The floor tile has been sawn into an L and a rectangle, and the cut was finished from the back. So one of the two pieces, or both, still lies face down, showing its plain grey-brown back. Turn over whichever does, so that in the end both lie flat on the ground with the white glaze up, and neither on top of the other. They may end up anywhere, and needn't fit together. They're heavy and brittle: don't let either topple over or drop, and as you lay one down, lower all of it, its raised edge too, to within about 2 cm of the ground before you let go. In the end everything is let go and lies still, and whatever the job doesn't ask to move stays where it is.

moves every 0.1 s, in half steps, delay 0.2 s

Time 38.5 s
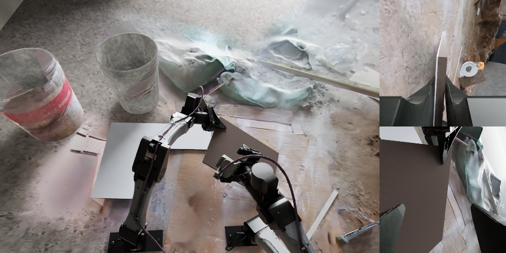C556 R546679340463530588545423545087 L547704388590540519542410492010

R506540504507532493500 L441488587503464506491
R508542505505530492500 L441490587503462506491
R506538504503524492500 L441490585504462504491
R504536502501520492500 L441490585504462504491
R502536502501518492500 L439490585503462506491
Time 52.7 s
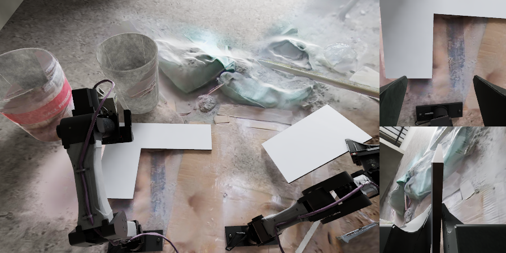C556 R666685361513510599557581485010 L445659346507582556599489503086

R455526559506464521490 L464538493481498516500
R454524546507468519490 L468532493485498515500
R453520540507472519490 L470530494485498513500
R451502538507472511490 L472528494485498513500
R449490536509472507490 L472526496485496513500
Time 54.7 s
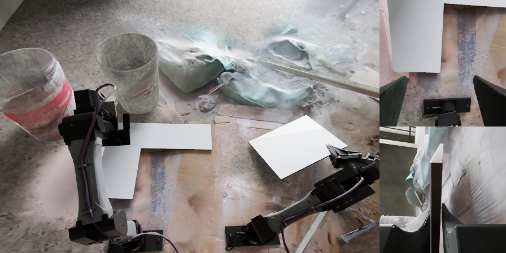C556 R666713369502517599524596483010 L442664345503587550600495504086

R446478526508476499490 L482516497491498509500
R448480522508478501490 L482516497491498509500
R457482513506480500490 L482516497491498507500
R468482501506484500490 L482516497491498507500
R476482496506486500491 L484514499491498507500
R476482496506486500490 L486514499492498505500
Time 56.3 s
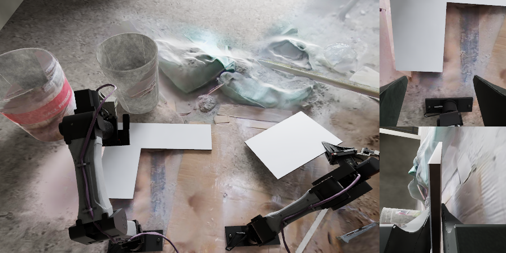C556 R661712373496514599525596487009 L441664345501587549600496504086

R488488497502492498491 L490510497494498503500
R490486497502492498491 L490510497494498503500
R490486497502492498491 L490510497494498503500
R490486497504492498491 L490510497494498503500
R490484499504494496491 L490510497494498503500
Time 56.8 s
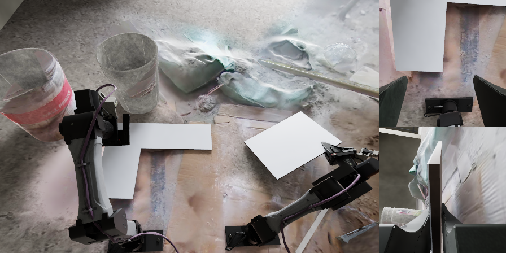C556 R661713373495515599524596487009 L441664345501587549600497504086

R490484499504494496491 L490510497494498503500
R492486497502494498491 L490510499496498504500
R492488497502494498491 L492506499
R492486497502494498491 L494504500
R492488497502494498491 L496504500
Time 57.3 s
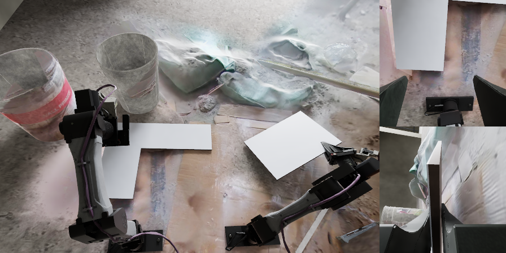C556 R661712373495514599524596487009 L440665345500588547600497505086

R492486497502494496491 L496504500
R497510508492496505491 L498504500
R501528514483498511491
R505526518483498507491
R514512525490496501491
R518506526492498499491
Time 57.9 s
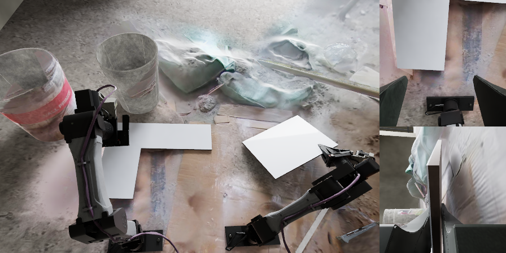C556 R659718373494523597516596479009 L440665345500588547600498505086

R518508524492498497491
R518508520492500497491
R519512516492502499491
R519520512486504505514
R521526512479506510513
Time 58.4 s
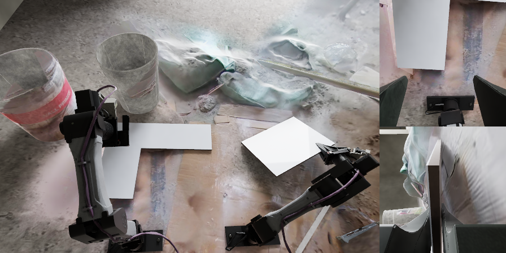C556 R659720376490529595514595473009 L440666345499589546600498505086

R521526512477508510528
R521520514479508510516
R521516514481508509526
R521516512483508509517
R519516508487510507524
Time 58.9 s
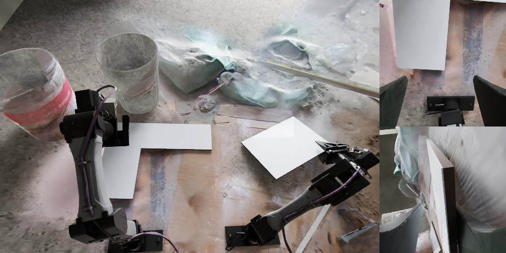C556 R659723377488539591509592462049 L440666345499589547600498505086

R520516506489510507514
R520512504489510507520
R520508502491508507512
R520508500491508507506
R520508500493508507500
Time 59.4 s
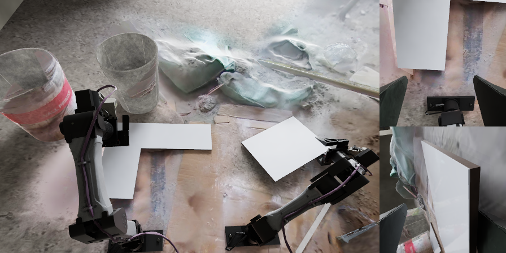C556 R659724378488542590509591459087 L439666345499588547600498505086

R520508498493510507500
R520508498493510507500
R520508498493510507500
R520508498493510507500
R520508498493510507500
R520508498493510507500
R520508498493510507500
R520506500493510507500
R518502499496508506500
R516496499498506502500
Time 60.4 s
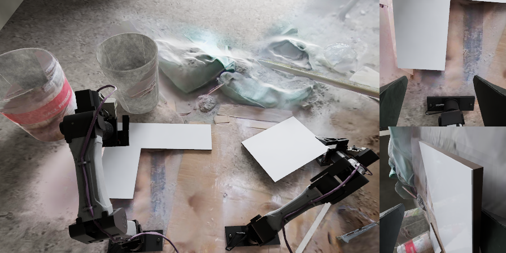C556 R659726378488543589506590457087 L439666345499588547600498505086

R514496497
R514496497
R514496497
R515506485492504499500
R516516471486504497500
R517522461482504495500
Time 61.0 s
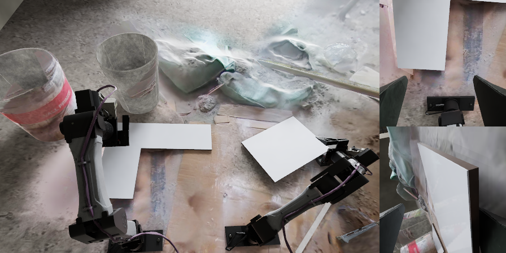C556 R660726378488544589504590456087 L439666345499588547600498505086

R516526455479502492500
R521528445481504492500
R525528440483504491500
R528528432485506491500
R528526424487506489500
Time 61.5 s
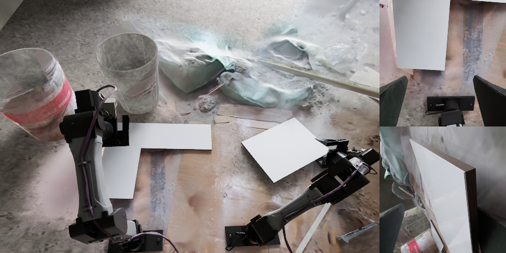C556 R659726374485550585504586449087 L439666345499588547600498505086

R528528424487508489500
R526528426487508489500
R522528430487508491500
R517528437485506491500
R515528439485506491500
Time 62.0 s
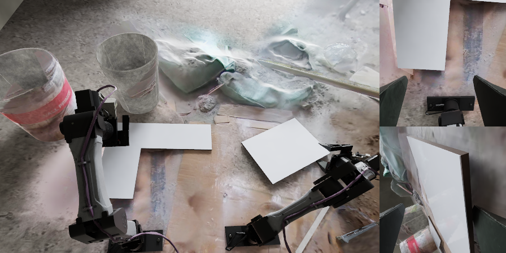C556 R661726368485550585504587450087 L439666345499588547600498505086

R515528441485506491500
R513528441485508493500
R513528441487508493500
R511528441487506493500
R500540452484504497500
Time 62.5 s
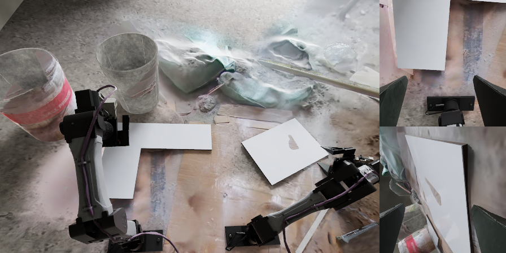C556 R663725364487550585505586450087 L439666345499588547600498505086

R493550461482502497500
R493552465482502497500
R495552465482502497500
R495552465482502499500
R495550465482502499500
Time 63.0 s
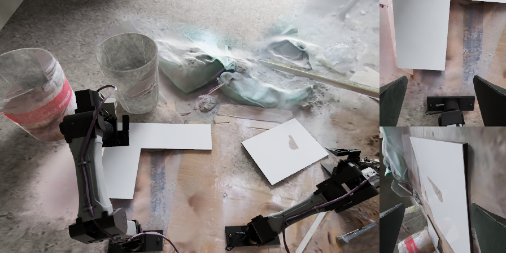C556 R664723362488549586505587451087 L439666345499588547600498505086

R497550466484502497500
R499550468484502495500
R499550468484504495500
R499550468484504495500
R497550466482504497500
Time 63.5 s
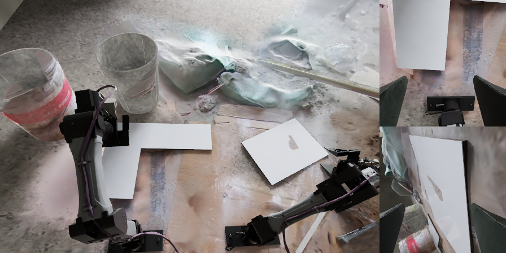C556 R664723362488549586505587451087 L439666345499588547600498505086

R495552465482504499500
R495550465482504499500
R495552465482504499500
R495552465482504499500
R495552465482504499500
R495552465482504499500
R495552465482504499500
R497548468482504499500
R500536476486504497500
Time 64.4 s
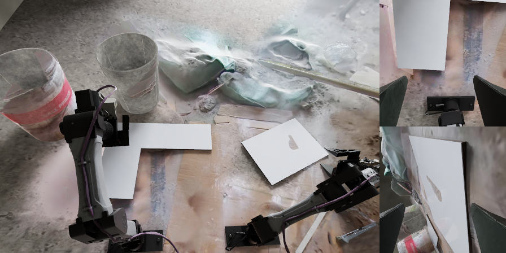C556 R663725361488550586505586450087 L439666345499588547600498505086

R503524486490502495500
R501524488490502497500
R503524490490502497500
R503524490490502497500
R503524490490502497500
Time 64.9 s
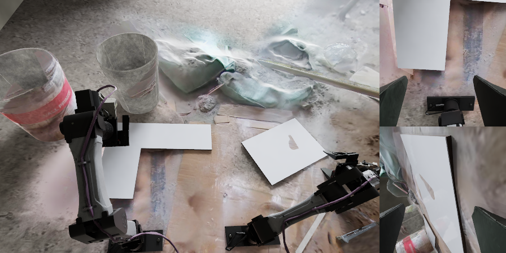C556 R663726359488552585506585448086 L439666345499588547600498505086

R503524490490502497500
R503498486490502497500
R503472482490502497500
R509428487494502496500
R516382497501502490500
R524346506505500484500
R521334508507500485500
R519346508507500487500
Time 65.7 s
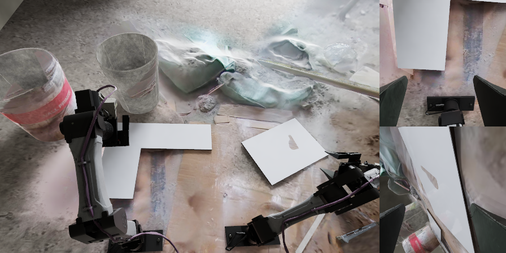C556 R661718355486557581501582442086 L439666345499588547600498505086

R515362507505500490500
R513410507505500490500
R515458507505500490500
R508498505
R508502505
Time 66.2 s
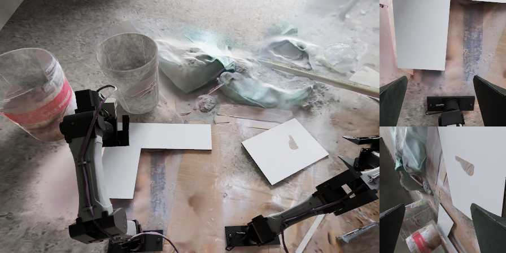C556 R663690356490556582506583444086 L439666345499588547600498505086

R508502505
R508502505
R508502505
R508502505
R508502505
R508504503
R506508502
R504508502
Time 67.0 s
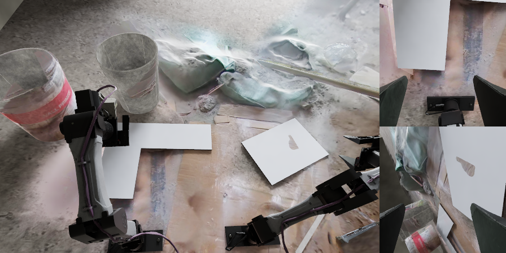C556 R664689356490556582507583444086 L439666345499588547600498505086

R504510502
R504510502
R504510502
R504510502
R504510502
R504510502
R504508502
R502506502
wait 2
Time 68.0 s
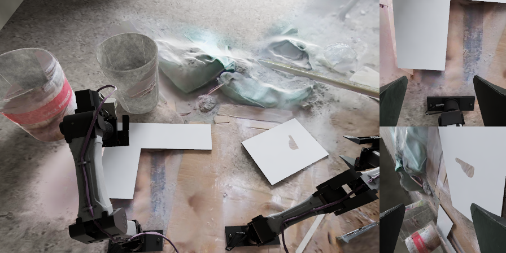C556 R664690357490556582507583444086 L439666345499588547600498505086

hold
hold
hold
hold
hold
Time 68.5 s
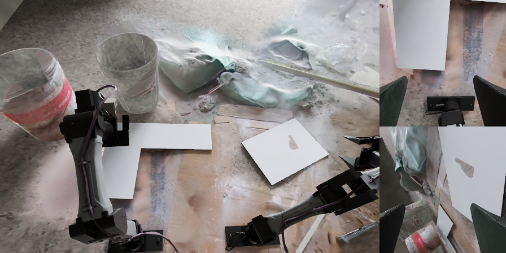C556 R664690357490556582507583444086 L439666345499588547600498505086

hold
hold
hold
hold
hold
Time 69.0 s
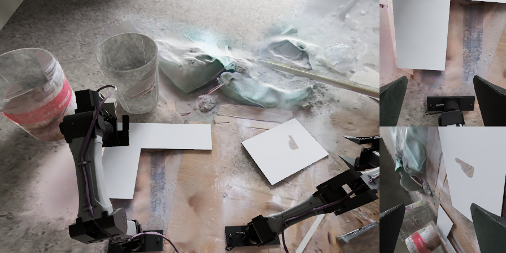C556 R664690357490556582507583444086 L439666345499588547600498505086

hold
hold
hold
hold
hold
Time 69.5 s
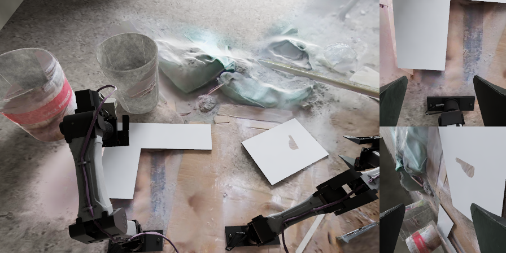C556 R664690357490556582507583444086 L439666345499588547600498505086

done
